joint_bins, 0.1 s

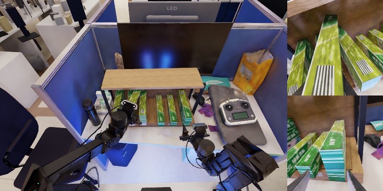R joints 23 92 6 82 17 10, 328 -203 116, 98 15 -11, 13 -98 -15, 58. L joints -33 73 45 11 -24 11, 373 125 223, 93 -20 -32, -28 -92 -26, 34. Camera -84 36 849, 66 1 -75, -1 -100 -3

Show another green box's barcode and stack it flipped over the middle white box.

132 134 130 132 138 123 169 127 131 131 125 123 117 0
